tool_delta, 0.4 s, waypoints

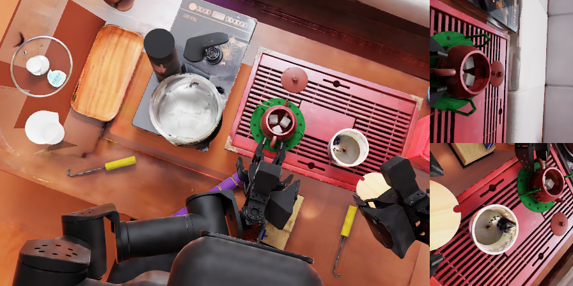R 349 1093 75, -27 87 42, 84 0 54, 85. L 136 1162 175, 28 45 85, 95 1 -32, 34. Camera 1252, 0 99 16, 100 0 0

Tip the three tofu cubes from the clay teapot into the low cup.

R499500500500500501487 L500501500500500500466
